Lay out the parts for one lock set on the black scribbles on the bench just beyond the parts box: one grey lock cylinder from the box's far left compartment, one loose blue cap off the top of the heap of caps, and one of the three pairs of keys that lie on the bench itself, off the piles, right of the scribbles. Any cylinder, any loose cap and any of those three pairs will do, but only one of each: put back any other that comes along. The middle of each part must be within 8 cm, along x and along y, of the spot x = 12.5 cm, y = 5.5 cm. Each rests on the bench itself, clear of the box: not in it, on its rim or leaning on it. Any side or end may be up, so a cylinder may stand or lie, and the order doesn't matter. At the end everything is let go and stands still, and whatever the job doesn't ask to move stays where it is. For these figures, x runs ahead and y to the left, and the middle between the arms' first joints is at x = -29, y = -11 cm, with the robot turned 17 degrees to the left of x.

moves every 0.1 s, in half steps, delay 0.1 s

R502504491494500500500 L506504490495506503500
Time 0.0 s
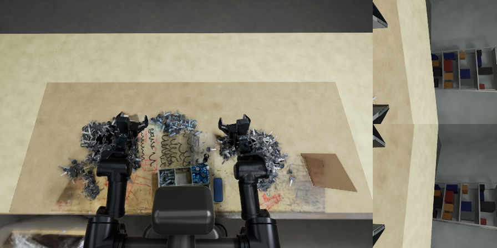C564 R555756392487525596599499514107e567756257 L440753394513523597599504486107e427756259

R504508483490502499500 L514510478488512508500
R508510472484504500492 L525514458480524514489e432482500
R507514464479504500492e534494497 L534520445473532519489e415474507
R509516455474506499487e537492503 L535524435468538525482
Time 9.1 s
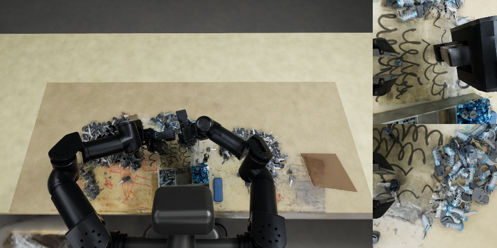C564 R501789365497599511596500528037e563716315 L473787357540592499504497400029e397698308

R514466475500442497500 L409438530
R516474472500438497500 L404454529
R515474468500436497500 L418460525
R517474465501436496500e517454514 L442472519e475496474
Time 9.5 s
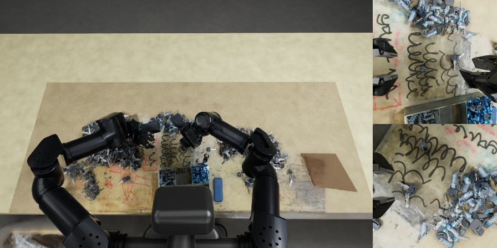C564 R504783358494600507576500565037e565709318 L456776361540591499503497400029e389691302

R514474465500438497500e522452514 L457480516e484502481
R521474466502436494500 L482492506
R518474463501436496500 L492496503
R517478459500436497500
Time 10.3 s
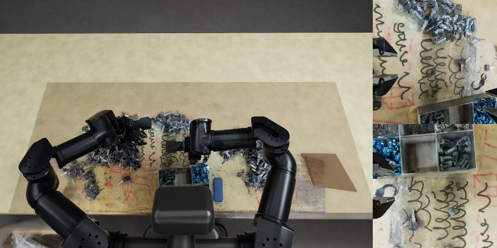C564 R509776341493600499492501600037e575686321 L449773364540592500504498400029e385690299

R530500452505448488494
R521504460504464493490
R518504473502476494492
R509500487501488496495
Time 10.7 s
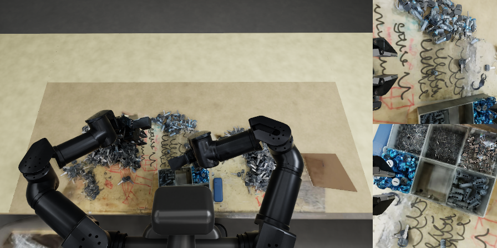C564 R513777333499600499463500593030e577677321 L449773364540592500504498400029e385690298

R505500497
hold
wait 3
R500516500
R500532500
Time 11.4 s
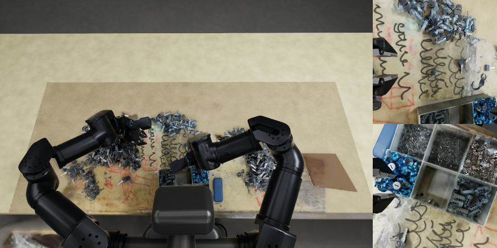C564 R514777331500600500458500591025e576676321 L449773364540592500504498400029e385690298

R503542497
R501542496
R500532497
R500524497
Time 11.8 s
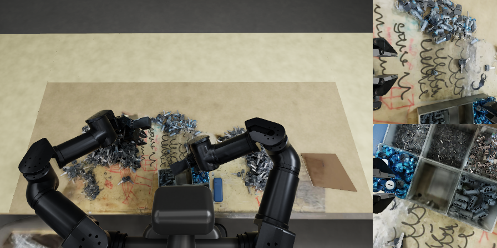C564 R514784332501600500458500591025e575680321 L449773364540592500504498400029e385690298

R500520500
R498518499
R498510499499500502494
R498504499499500502494
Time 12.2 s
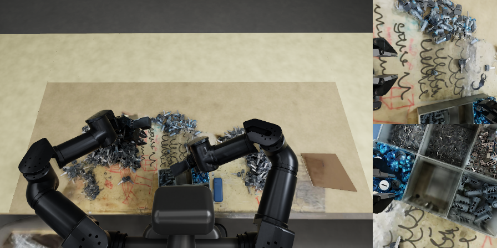C564 R514788331501600500458500591025e574682321 L449773364540592500504498400029e385690298

R502502501500500500488
R502502501500500500489
R500502500500500500490
R500502500500500500494
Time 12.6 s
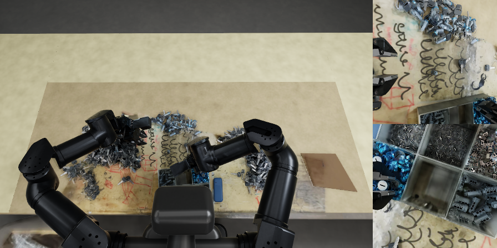C564 R514788331500600500457500590017e575682321 L449773364540592500504498400029e385690298

R500502500500500500494
R497478503500500500494
R493456508500500500504
R483452523
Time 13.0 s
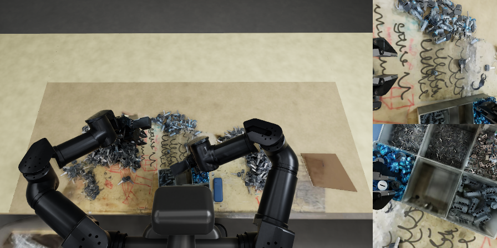C564 R514787331501600499457501590017e575682321 L449773364540592500504498400029e385690298

R477460530e494486500
R483478520e497498500
R492492506
hold
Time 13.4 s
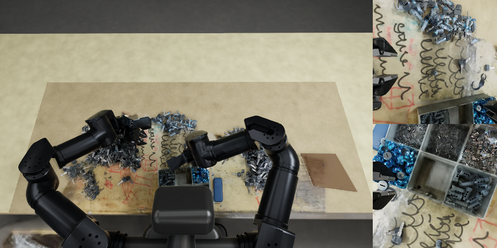C564 R511780335500600500457500590017e573678322 L449773364540592500504498400029e385690298

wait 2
R481500516500506500500
R467502530500510500500
R439504550502514501500
R423508566500518500500
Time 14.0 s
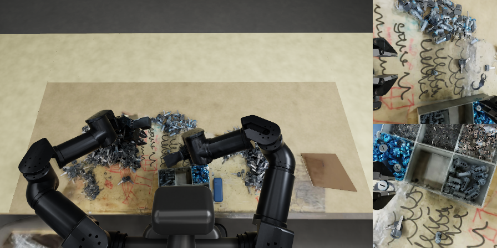C564 R507780340500600500462500592017e569681322 L449773364540592500504498400029e385690298

R421528561499518502500
R429550555500516503500e425570499
R456568530500510500500e448578493
R476580506
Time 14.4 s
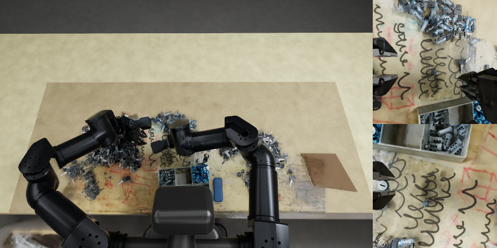C564 R493786353500600501473499596017e555689323 L449773364540592500504498400029e385690298

R491566495
R500546494
R500532497
R501528498e502534491
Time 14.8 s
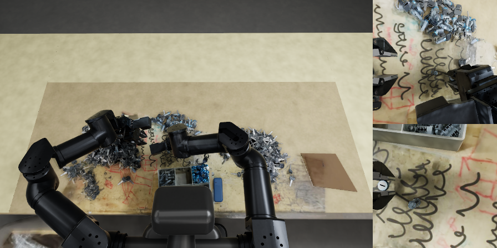C564 R491797353500600500474500597017e550698322 L449773364540592500504498400029e385690298

R500516500e505526494
R498510493
hold
hold
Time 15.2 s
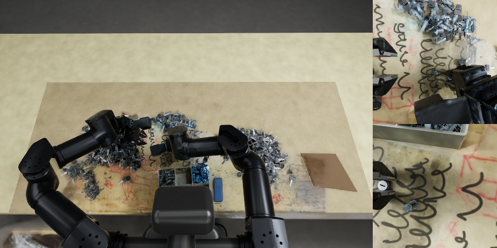C564 R491800353500600500474500597017e550702321 L449773364540592500504498400029e385690298

hold
hold
R500498500500500500514
R500498500500500500513
R500500500500500500510
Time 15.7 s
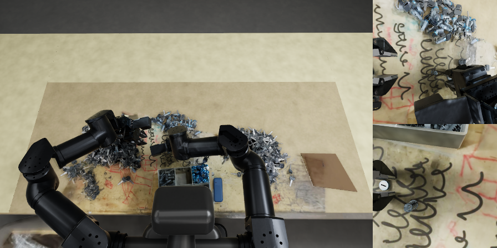C564 R491800353500600500474500597020e550702321 L449773364540592500504498400029e385690298

hold
hold
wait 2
R500480500
R500460500
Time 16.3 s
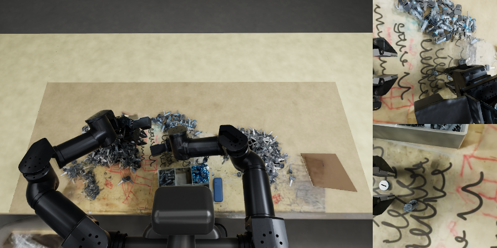C564 R491800353500600500474500597030e551701321 L449773364540592500504498400029e385690298

R513434503
R527422502
R556420503e574458506
R577424500e593460498
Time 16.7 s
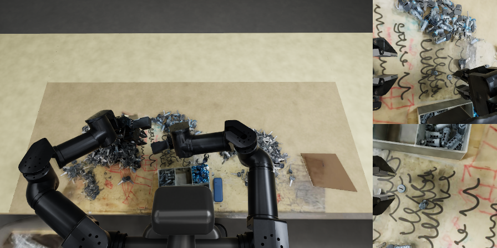C564 R495787352501600500474500596030e557694323 L449773364540592500504498400029e385690298

R581438498
R572444501
R552460500
R537474500
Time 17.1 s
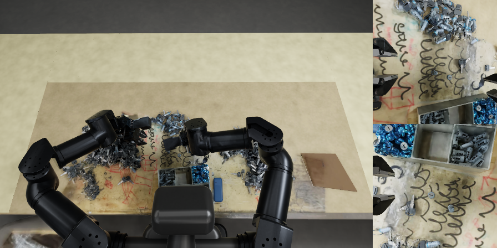C564 R509775352500600500474500597030e572687322 L449773364540592500504498400029e385690298

R518488497
R506496500
hold
hold
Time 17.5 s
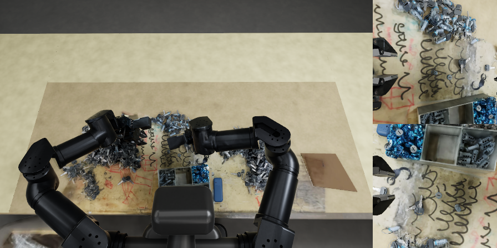C564 R512773352500600501474499597030e576685321 L449773364540592500504498400029e385690298

hold
hold
hold
hold
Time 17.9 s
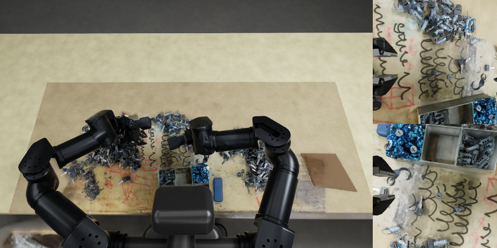C564 R513773352500600500474500597030e576685321 L449773364540592500504498400029e385690298

hold
hold
hold
hold
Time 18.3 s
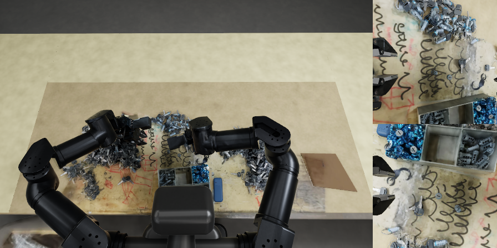C564 R513773352500600500474500597030e576685321 L449773364540592500504498400029e385690298

hold
hold
hold
hold
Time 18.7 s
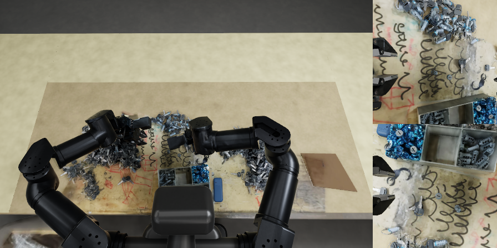C564 R513773352500600500474500597030e576685321 L449773364540592500504498400029e385690298

done
